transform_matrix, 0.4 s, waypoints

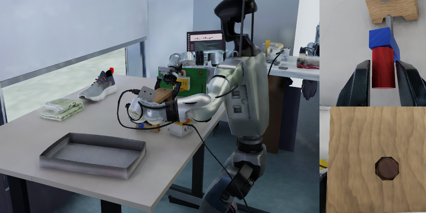R 332 -56 90, -3 65 -76, 100 8 2, 73. L 266 264 106, 45 -72 -52, -89 -30 -35, 18. Camera -339 1240 549, 45 -83 -33, -88 -47 0
right matrix: -0.072 0.997 -0.035 0.332 0.760 0.077 0.646 -0.056 0.646 0.020 -0.763 0.090; gripper: 0.073
left matrix: -0.092 -0.888 0.451 0.266 -0.622 -0.302 -0.722 0.264 0.777 -0.347 -0.525 0.106; gripper: 0.018

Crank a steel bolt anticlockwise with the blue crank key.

right matrix: 0.027 0.999 0.027 0.326 0.759 -0.038 0.650 -0.055 0.650 0.003 -0.760 0.087; gripper: 0.033
left matrix: 0.105 -0.860 0.499 0.247 -0.401 -0.496 -0.770 0.264 0.910 -0.119 -0.397 0.116; gripper: 0.000
